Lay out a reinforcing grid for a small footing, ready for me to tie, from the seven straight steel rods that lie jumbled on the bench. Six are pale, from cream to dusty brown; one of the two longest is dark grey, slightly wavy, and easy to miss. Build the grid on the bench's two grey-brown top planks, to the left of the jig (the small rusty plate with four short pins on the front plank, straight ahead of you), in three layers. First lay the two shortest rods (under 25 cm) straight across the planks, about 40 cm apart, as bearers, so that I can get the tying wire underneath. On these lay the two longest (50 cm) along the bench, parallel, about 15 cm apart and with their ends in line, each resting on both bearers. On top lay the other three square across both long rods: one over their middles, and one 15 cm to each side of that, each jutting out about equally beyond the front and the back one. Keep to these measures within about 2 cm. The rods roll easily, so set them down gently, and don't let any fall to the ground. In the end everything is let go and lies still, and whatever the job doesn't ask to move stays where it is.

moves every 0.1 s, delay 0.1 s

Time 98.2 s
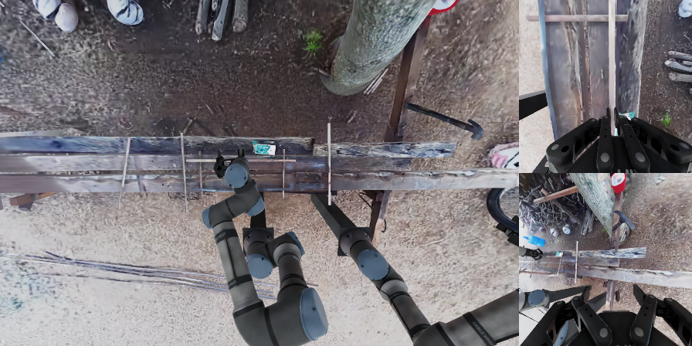C602 R707689169462587531593536513088 L484776205501600500500500600011

L499518500
L499518499
L499517499
L500515499
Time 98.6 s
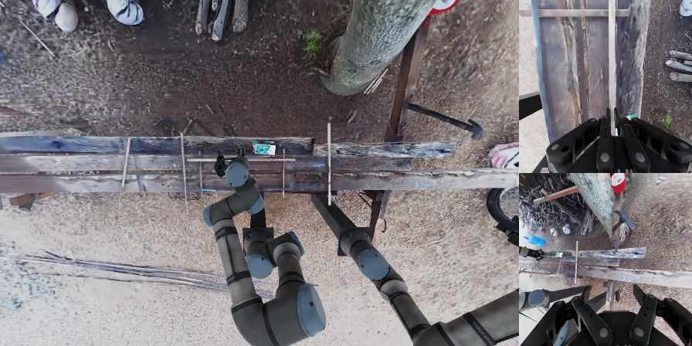C602 R707689169462587531593536513088 L484779206501600500500500600011

L500512500
L500510500
L500508500
L500506500
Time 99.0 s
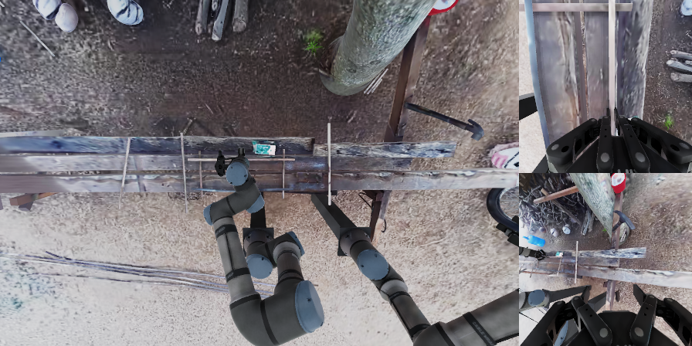C602 R707689169462587531593536513088 L484782205501600500500500600011

L500504500500500500527
L500503500500500500527
L500502500500500500527
L500501499500500500527
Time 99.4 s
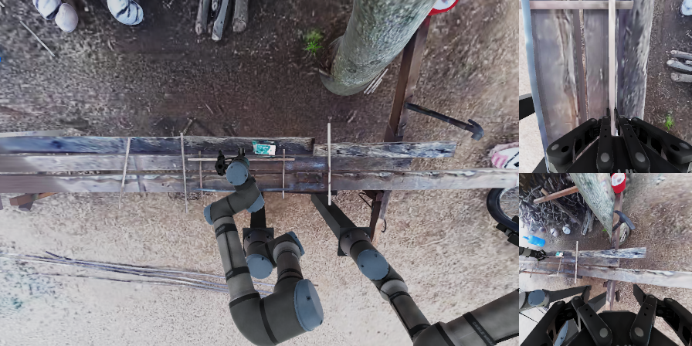C602 R707689169462587531593536513088 L484783206501600500500500600016

L500495499499500500516
L500489499
L500483500499500500510
L499477501500500501510
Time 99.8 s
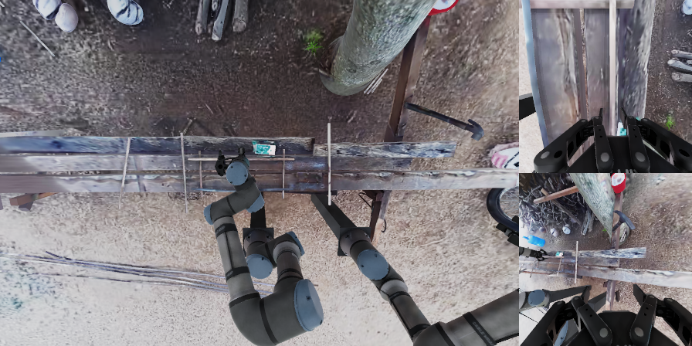C602 R707689169462587531593536513088 L484783205501600500500500600038

L499475501500500501510
L499478501500500501510
L500478501
L500478500
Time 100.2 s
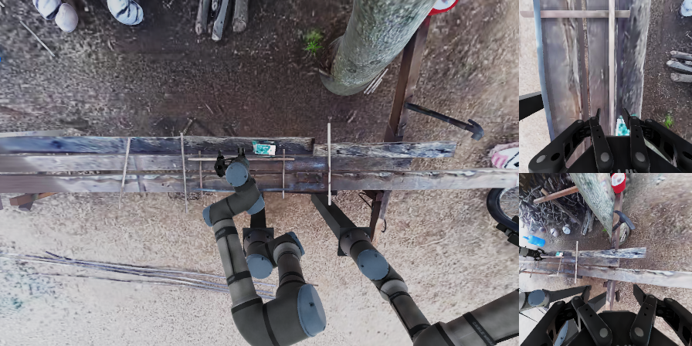C602 R707689169462587531593536513088 L484778205501600500500500600048

L500476500
L500480500
L499485500
L499490501
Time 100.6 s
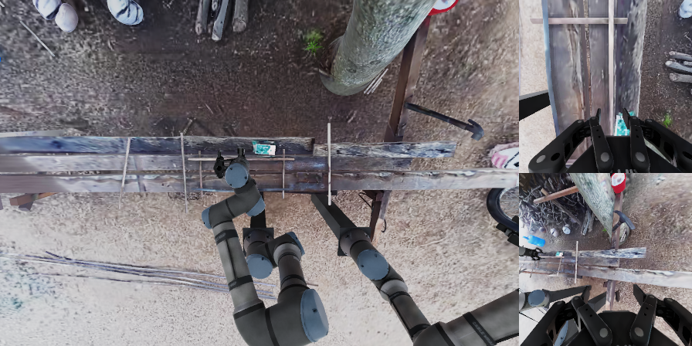C602 R707689169462587531593536513088 L484773205501600499500501600048

L499494501
L499496501
L499497501
L500497500
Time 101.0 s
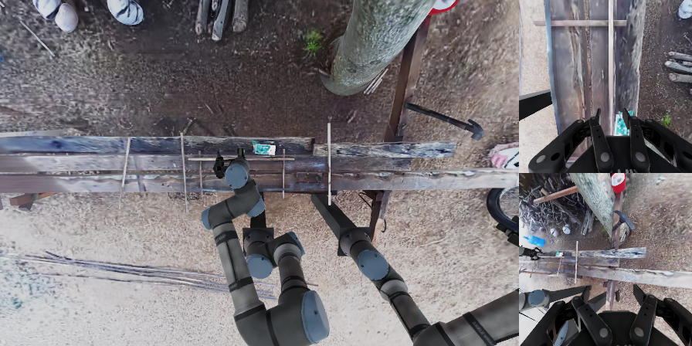C602 R707689169462587531593536513088 L484772205501600499500501600048

hold
hold
hold
hold
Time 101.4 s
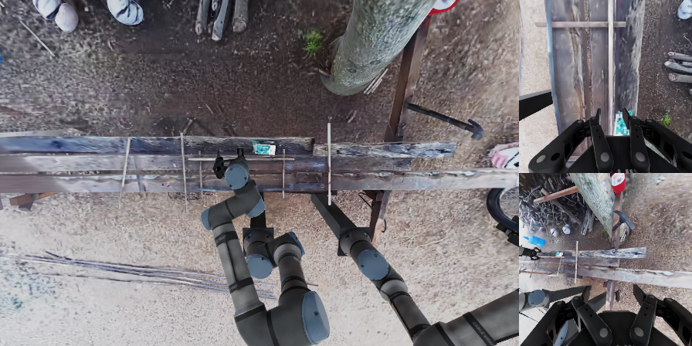C602 R707689169462587531593536513088 L484771205500600500500500600048

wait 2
L505501502500502500500
L518501507501508500500
L538502513501518500500
L564502519501529501500
L591503522502540501500
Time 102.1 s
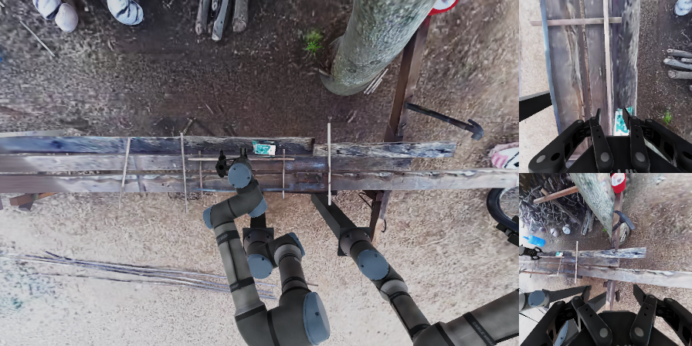C602 R707689169462587531593536513088 L488771207500600500506500600048

L617503521502550502500
L638504515502557503500
L612503509502546502500
L624504500502550502500
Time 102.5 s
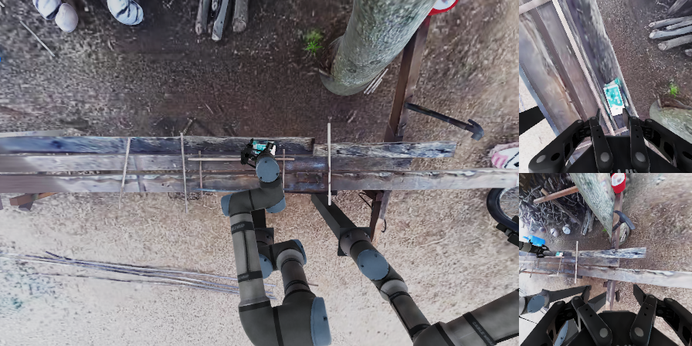C602 R707689169462587531593536513088 L513772213499600501543499590048

L632504489502552502500
L606504488502542502500
L618504478502546502500
L622505468502548502500
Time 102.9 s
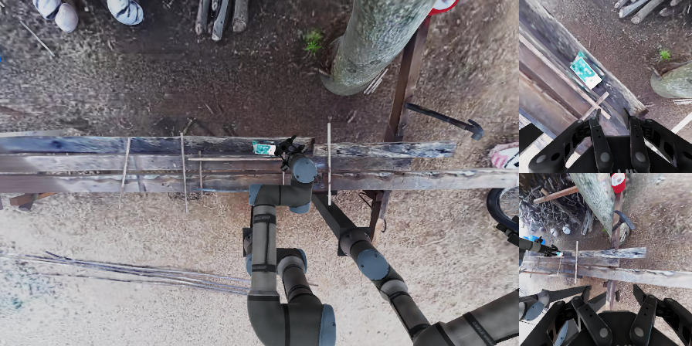C602 R707689169462587531593536513088 L542772212498600504575499566048

L597504472502538502500
L599504465502539502500
L593504461502537501500
L586504460502535501500
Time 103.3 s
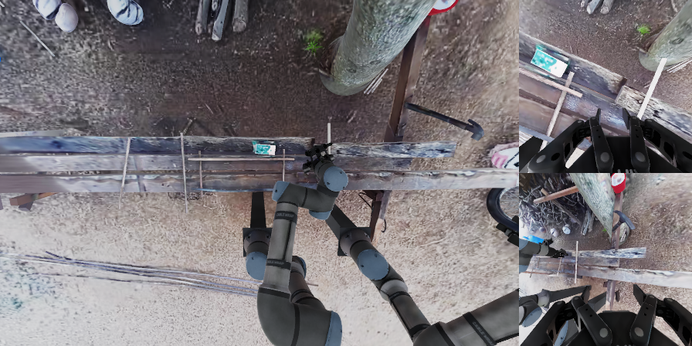C602 R707689169462587531593536513088 L568773206498600506593499537048

L569504465501528501500
L547503475501520501500
L528502485501512501500
L514502492500506500500
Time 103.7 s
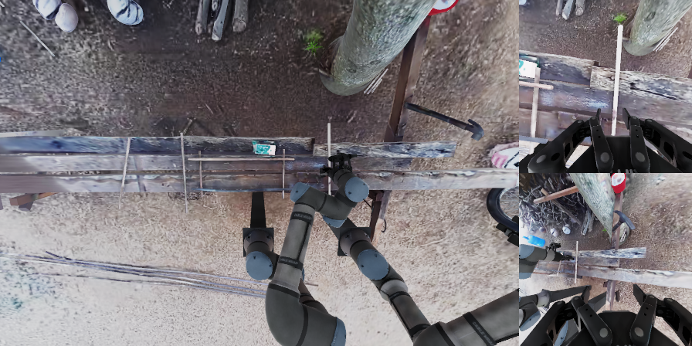C602 R707689169462587531593536513088 L585774198499600507599500513048

L507501497
L503501499
hold
hold
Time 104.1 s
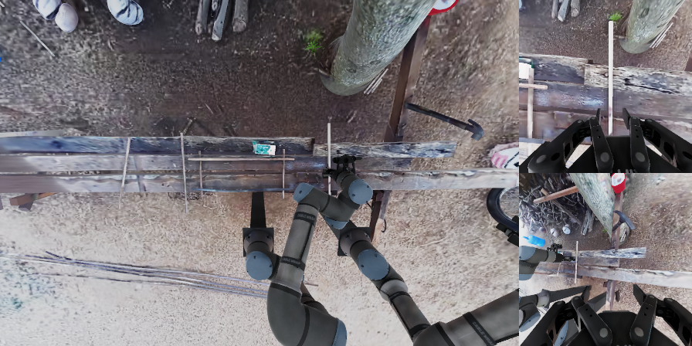C602 R707689169462587531593536513088 L588774197499600507600500509048

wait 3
L500504499
L500509499
L500513498
L499517498
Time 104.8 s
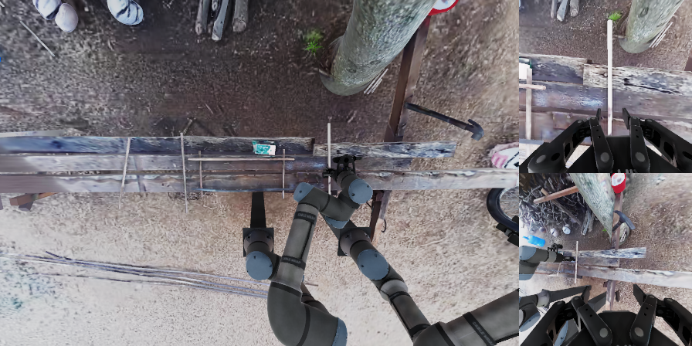C602 R707689169462587531593536513088 L588775197500600507600500509048

L499518498
L499519498
L499519499
L500519500
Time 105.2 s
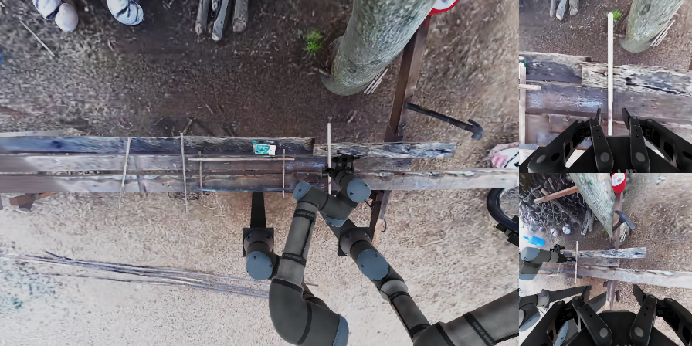C602 R707689169462587531593536513088 L588779197500600507600500509048

L500517500
L500515500
L499512500
L499510500
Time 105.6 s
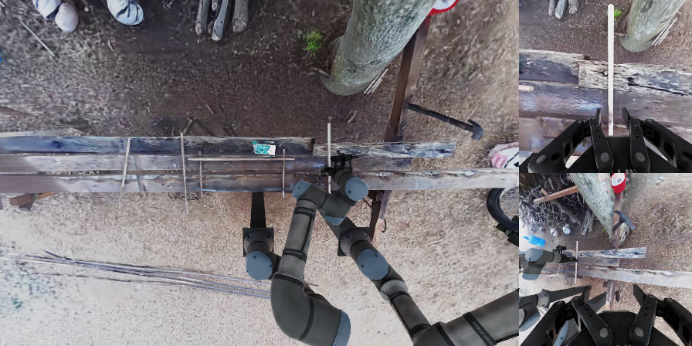C602 R707689169462587531593536513088 L588783197500600507600500509048

L499507500
L499506500
L499504499
L499503499
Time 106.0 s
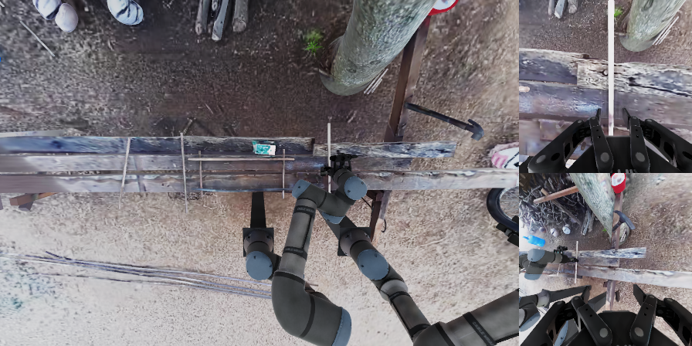C602 R707689169462587531593536513088 L588785197500600507600500509048

L499502499500500500460
L499501499500500500460
L499501500500500500460
hold
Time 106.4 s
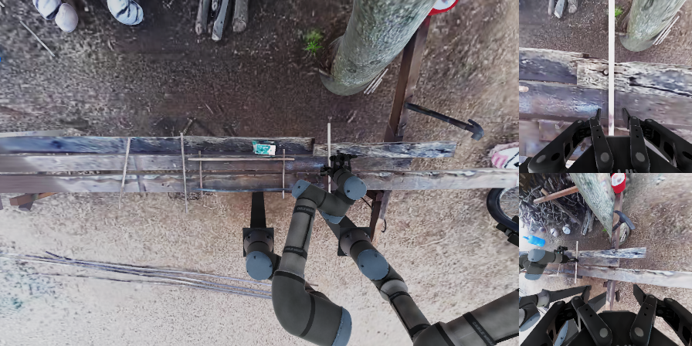C602 R707689169462587531593536513088 L588786197500600507600500509040

L500500500500500500468
L500500500500500500483
L500496500500500500490
L500492500500500500490
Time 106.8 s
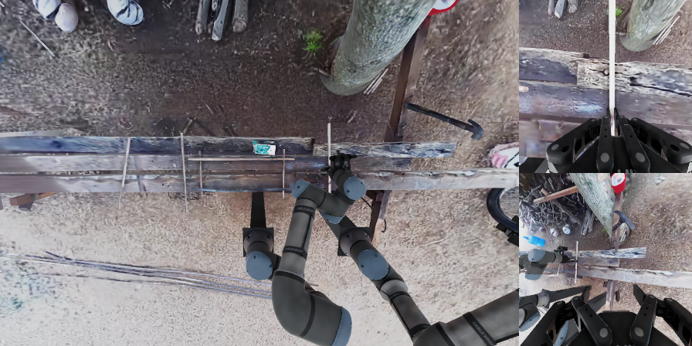C602 R707689169462587531593536513088 L588786197500600507600500509011

L500486500500500500490
L501480500
L501476501
L501474501
L501473501
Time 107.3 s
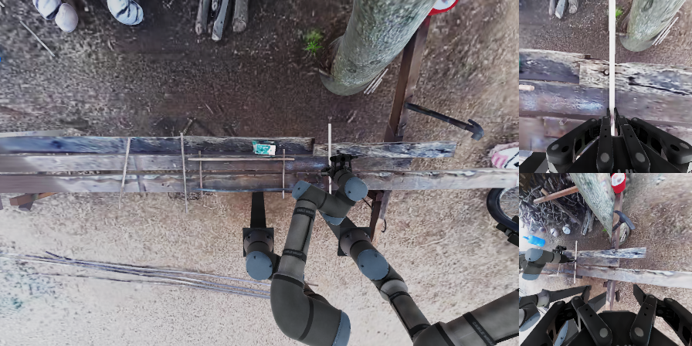C602 R707689169462587531593536513088 L588782196499600507600500509011

L501478501
L501478501
L501477501
L501476501
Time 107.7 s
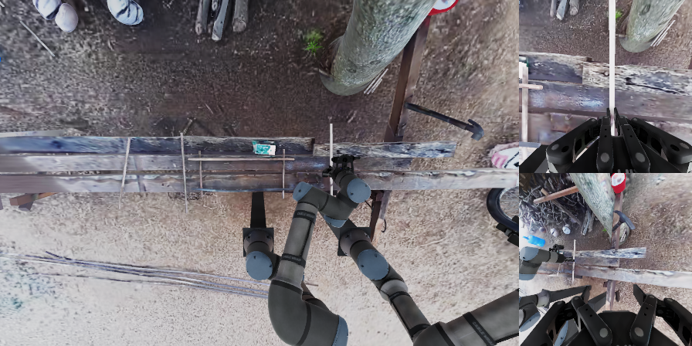C602 R707689169462587531593536513088 L588777197499600507600500509011

L501474501
L501473500
L501478500
L501484500
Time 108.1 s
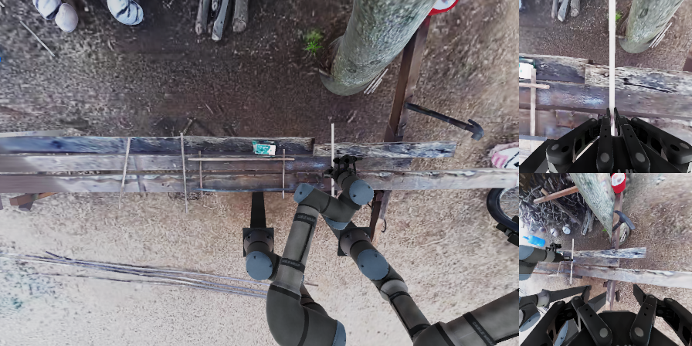C602 R707689169462587531593536513088 L588771197499600507600500509011

L501490500
L501494500
L501496501
L501497501
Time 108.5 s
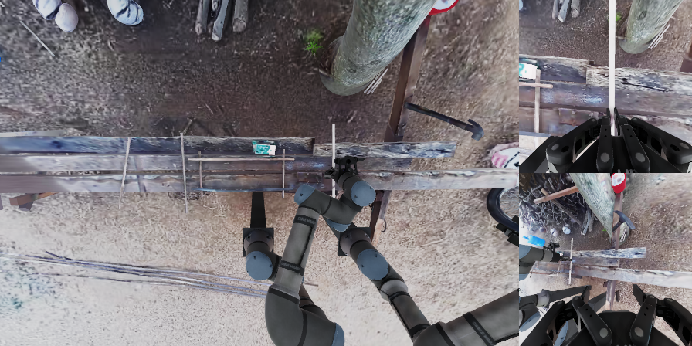C602 R707689169462587531593536513088 L588769197499600507600500509011

L500498501
hold
hold
hold
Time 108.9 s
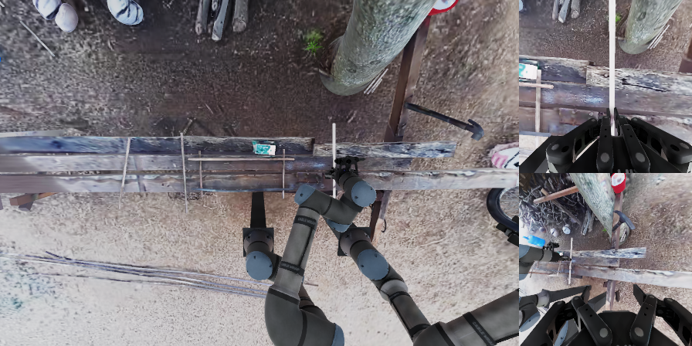C602 R707689169462587531593536513088 L588768197500600507600500509011

hold
L493501501
L476500504500501501490
L450500508499502501490
L421500510498503501490
L395500508497504501490
L376502501496504501490
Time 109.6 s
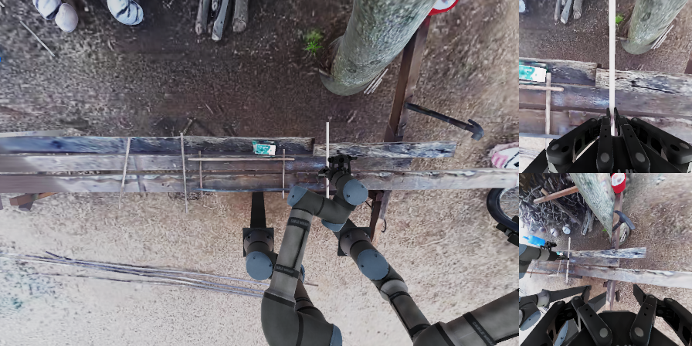C602 R707689169462587531593536513088 L578768198499600507600500508011

L367505491496505501490
L396505488497504500490
L400507480497504500490
L407509474497504499490
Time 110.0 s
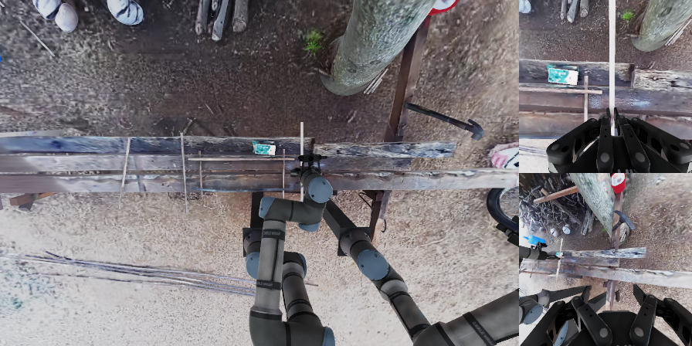C602 R707689169462587531593536513088 L549768197499600504600501504011

L411510469497504499490
L422511468497503499490
L441510472498503499490
L462507480
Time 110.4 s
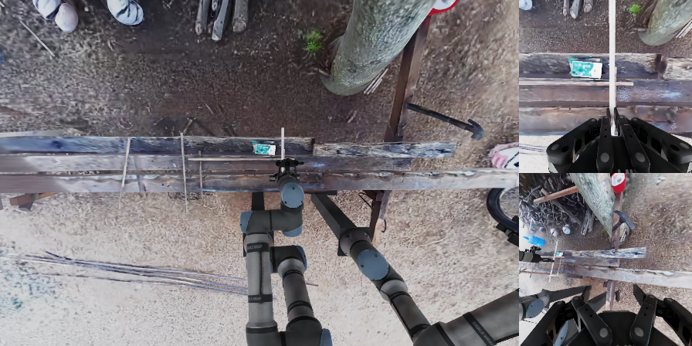C602 R707689169462587531593536513088 L528770191499600502600501501011

L478505487
L489503493
L495502496
L498501498
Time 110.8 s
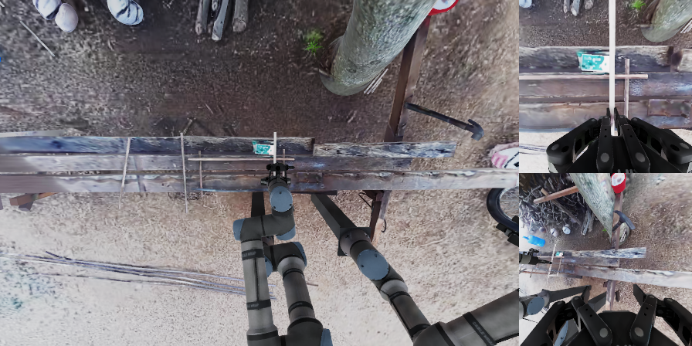C602 R707689169462587531593536513088 L521771187500600501600500500011

L499501498
hold
hold
hold
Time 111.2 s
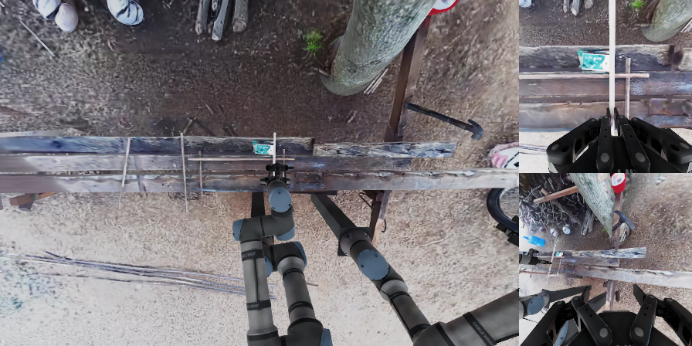C602 R707689169462587531593536513088 L520771187500600501600500500011

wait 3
L500504501
L500508501
L500513501
L500516500
L500517500
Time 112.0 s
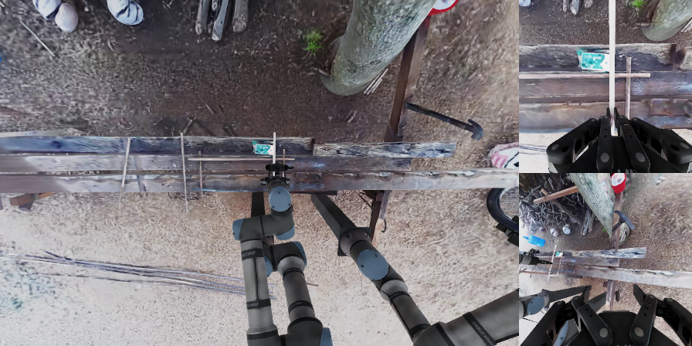C602 R707689169462587531593536513088 L520773186500600501600500500011

L500518500
L500516500
L500514500
L500512501
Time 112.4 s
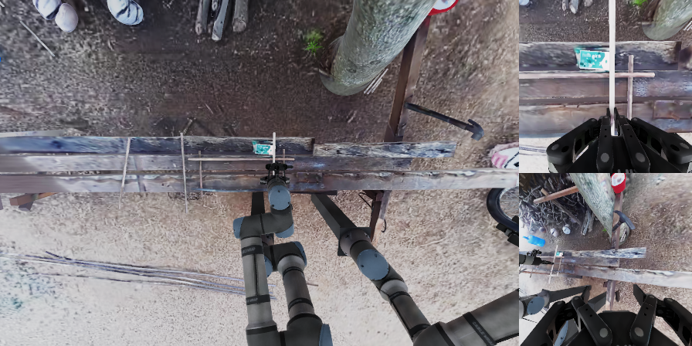C602 R707689169462587531593536513088 L520777186500600501600500500011

L500509501
L500507501
L500505500
L500504500500500500527
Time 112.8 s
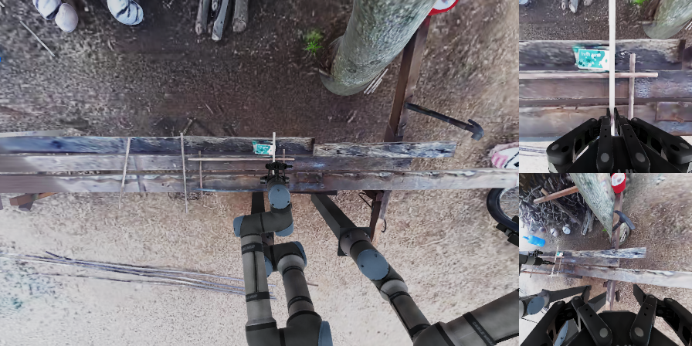C602 R707689169462587531593536513088 L520779186500600501600500500011

L500502500500500500527
L500501500500500500527
L500501501500500500527
L500495500500500500516
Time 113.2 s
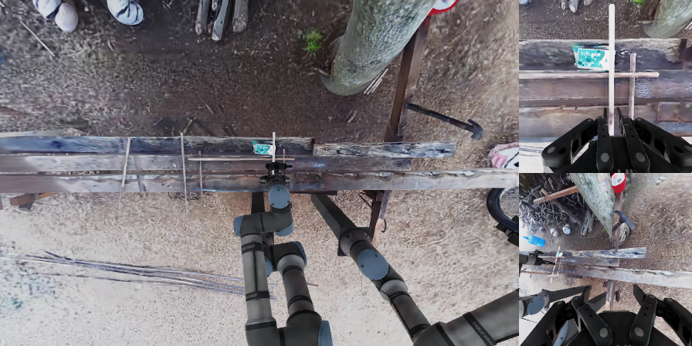C602 R707689169462587531593536513088 L520780186500600501600500500029

L500489501
L500483500500500500510
L500478501500500500510
L500475501500500500510
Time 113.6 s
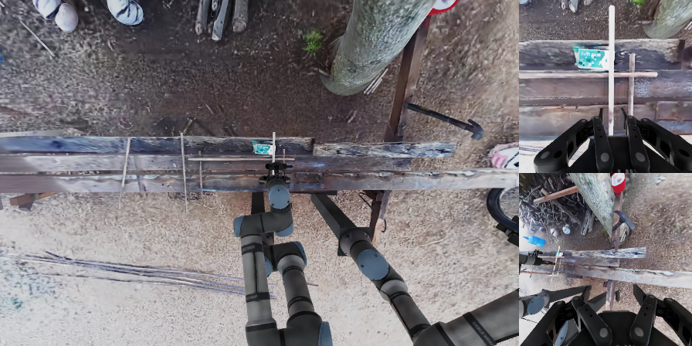C602 R707689169462587531593536513088 L520778186500600501600500500038

L500479501500500500510
L500479501
L500478501
L500477500
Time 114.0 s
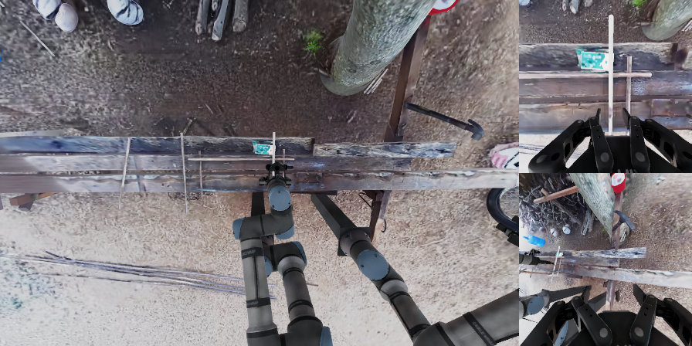C602 R707689169462587531593536513088 L520773186500600501600500500048

L500480500
L500486500
L500491500
L500495501
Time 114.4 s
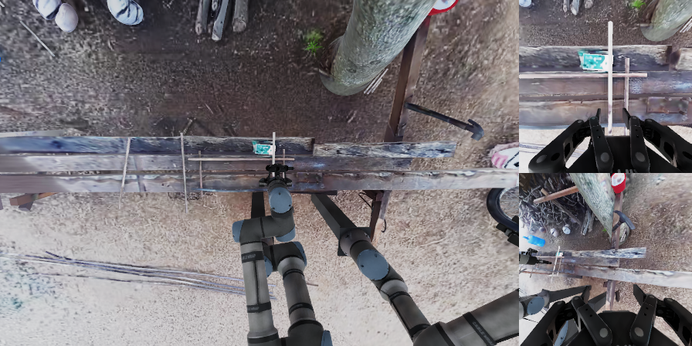C602 R707689169462587531593536513088 L520769186500600501600500500048

L500497501
L500498501
hold
hold
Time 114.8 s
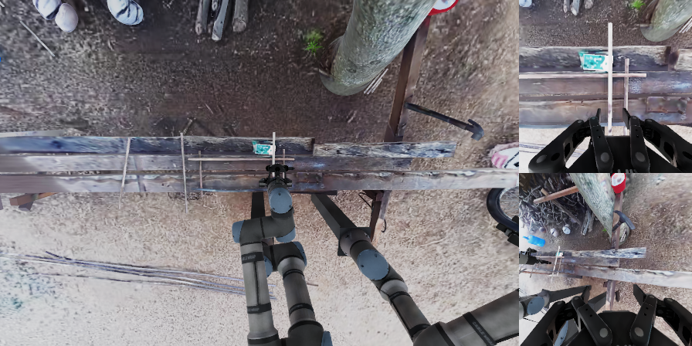C602 R707689169462587531593536513088 L520768186500600501600500500048

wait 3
L497499503
L488497512
L474494526500501500500
L454491542500502500500
L432488558500504500500
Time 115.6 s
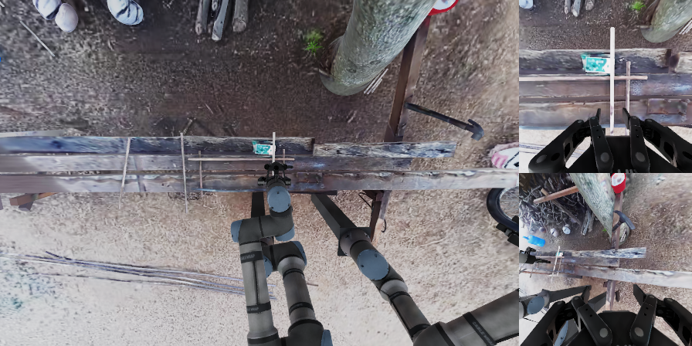C602 R707689169462587531593536513088 L518767189500600501600500499048

L407486570499505500500
L381486577499506500500
L401490560499505500500
L381492559500505500500
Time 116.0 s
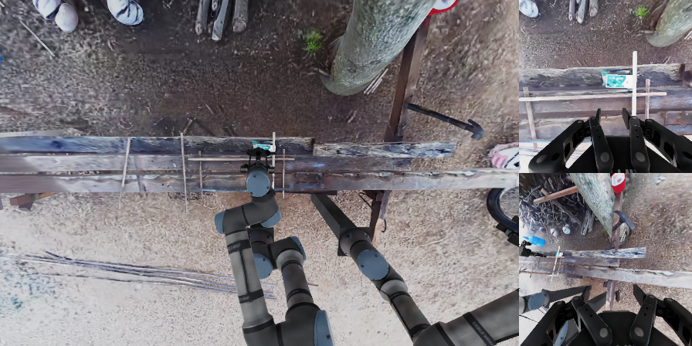C602 R707689169462587531593536513088 L498763204500600501600500496048

L359495554500506500500
L383497541500505500500
L357500536499506500500
L392501523499504500500
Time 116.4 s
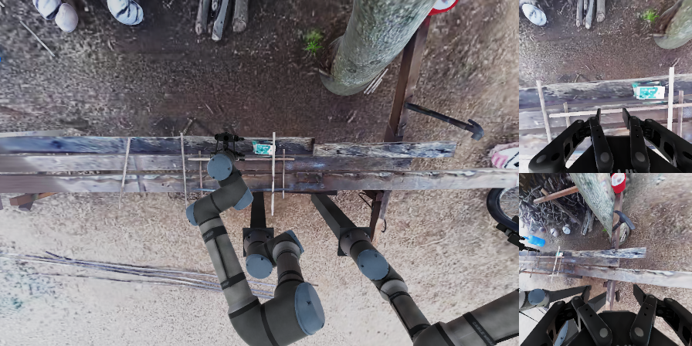C602 R707689169462587531593536513088 L468762217500600501600500491048

L364504517499505500500
L395505510500504500500
L364508502500505500500
L395508498500504500500
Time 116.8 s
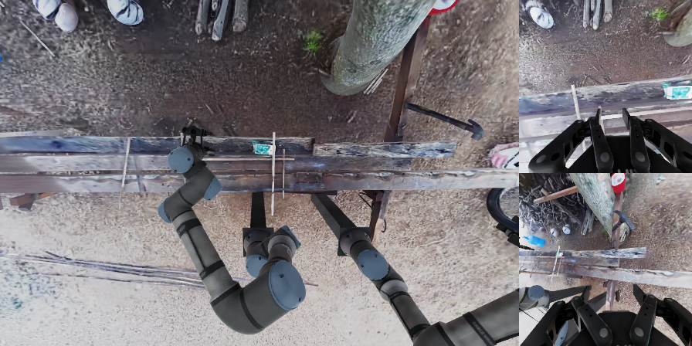C602 R707689169462587531593536513088 L439762222500600500599500487048

L365512488500505500500
L396510487499503500500
L368515474499504500500
L399513477499503500500
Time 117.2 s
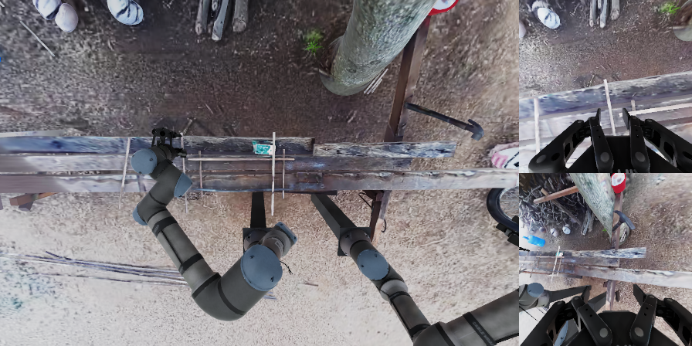C602 R707689169462587531593536513088 L410764220500600500599500484048

L375518462499504500500
L405514469500504500500
L387519454500504500500
L378522442500505500500
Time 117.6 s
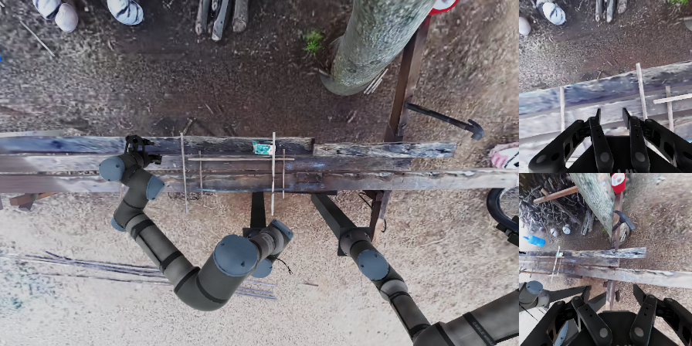C602 R707689169462587531593536513088 L384767212500600500598500481048

L401519450500504500500
L399521442500504500500
L407521440499504499500
L416520442499503499500
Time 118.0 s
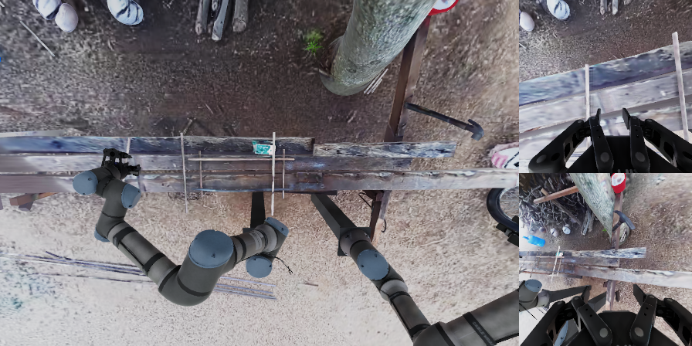C602 R707689169462587531593536513088 L358771199499600500597501477048

L434517451
L455513465
L474509478
L486506488
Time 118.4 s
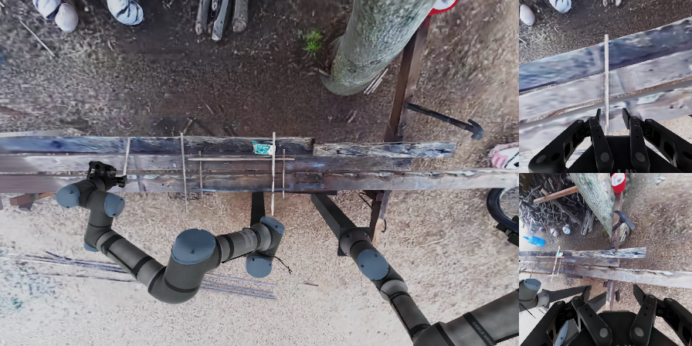C602 R707689169462587531593536513088 L342775187500600499597500475048

L494504493
L497503496
L499502498
L499502498
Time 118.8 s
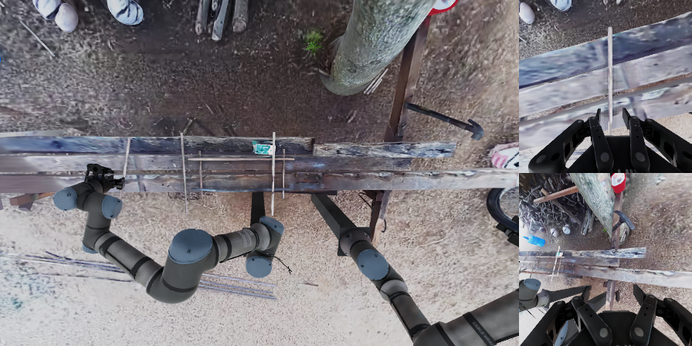C602 R707689169462587531593536513088 L340776185500600499597500475048

hold
hold
hold
hold
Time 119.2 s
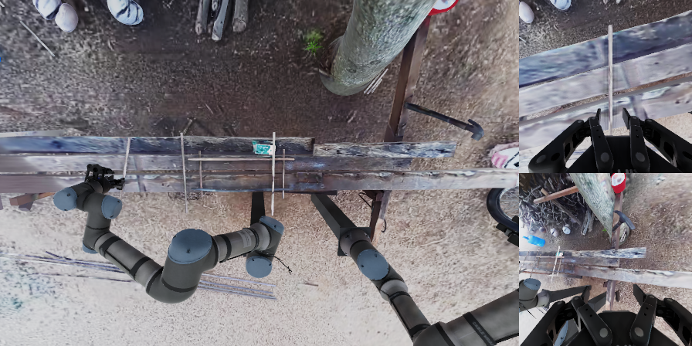C602 R707689169462587531593536513088 L339776185500600499597500475048

hold
L501504503
L502508505
L502513506
L502516507
L502518506
L502518505
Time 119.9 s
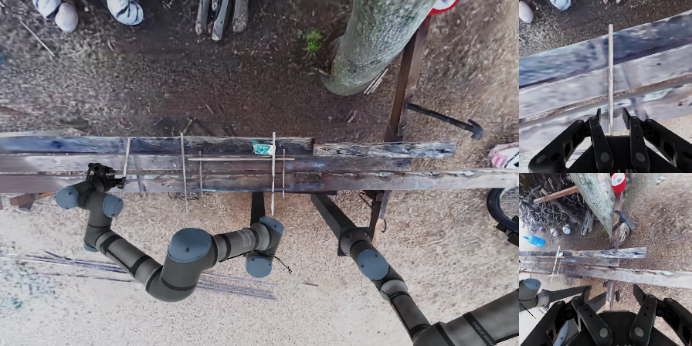C602 R707689169462587531593536513088 L339779186500600499597500475048

L502519504
L501519503
L501517502
L501515501
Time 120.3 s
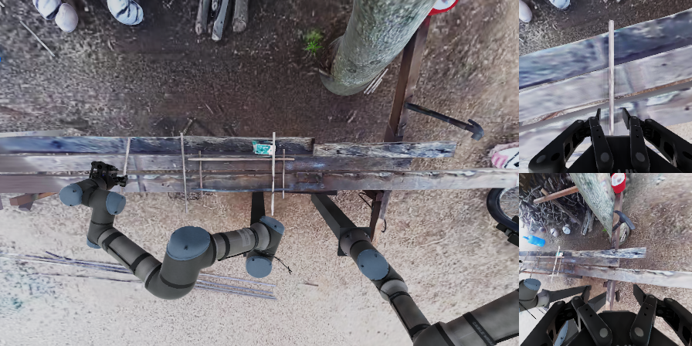C602 R707689169462587531593536513088 L340783187500600499597500475048

L501512501
L501510501
L501508501
L501506501
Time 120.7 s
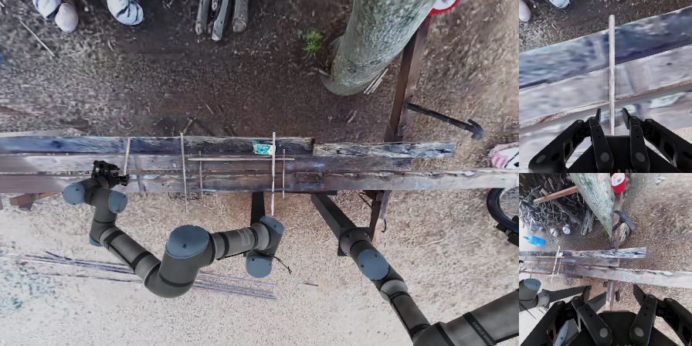C602 R707689169462587531593536513088 L340786187500600499597500475048

L501504501
L501503501
L501502501500500500460
L501502500500500500460
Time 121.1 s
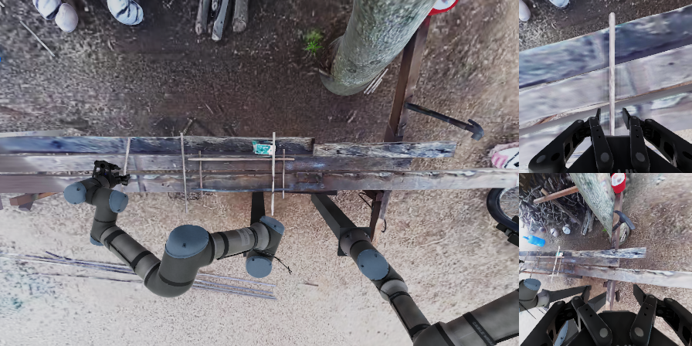C602 R707689169462587531593536513088 L340787187500600499597500475048

L500501500500500500460
hold
L500500500500500500468
L500499500500500500483
